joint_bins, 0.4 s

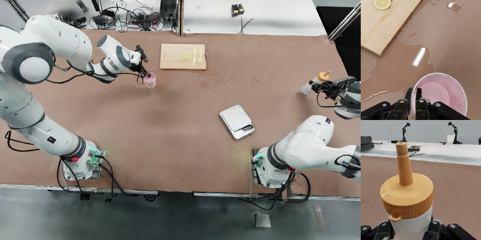R joints 48 -68 -107 -145 8 170 -102, 463 -832 136, 84 31 -44, 34 -94 0, 43. L joints -30 12 -5 -135 -61 163 82, 477 196 122, 17 -45 -88, -87 -49 8, 7. Camera -231 -16 1026, 41 0 -91, 3 -100 2

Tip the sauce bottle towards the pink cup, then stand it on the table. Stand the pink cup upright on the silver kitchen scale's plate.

128 127 128 128 128 128 128 9 128 127 128 127 128 128 127 1
